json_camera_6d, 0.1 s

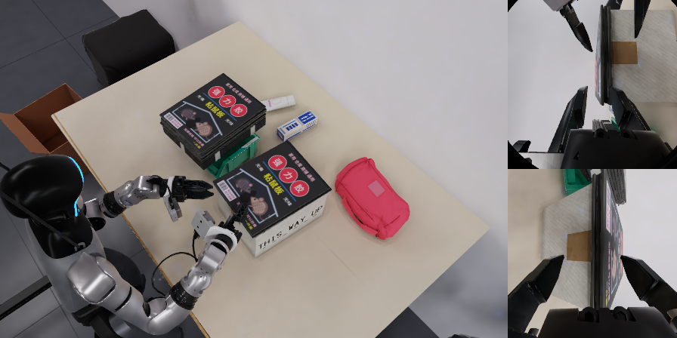R -42 124 1134, 29 -48 83, 42 -71 -56, 81. L -117 56 1152, 100 5 -1, -2 54 84, 32. Camera 1151, 0 -55 -84
{"right": {"position": [-0.042, 0.124, 1.134], "rotation": [-0.861, -0.509, 0.008, 0.417, -0.713, -0.564], "gripper": 0.081}, "left": {"position": [-0.117, 0.056, 1.152], "rotation": [-0.046, 0.838, -0.544, -0.019, 0.544, 0.839], "gripper": 0.032}}

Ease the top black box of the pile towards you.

{"right": {"position": [-0.041, 0.125, 1.134], "rotation": [-0.860, -0.511, 0.010, 0.417, -0.713, -0.563], "gripper": 0.082}, "left": {"position": [-0.117, 0.056, 1.151], "rotation": [-0.051, 0.836, -0.546, -0.015, 0.546, 0.838], "gripper": 0.032}}
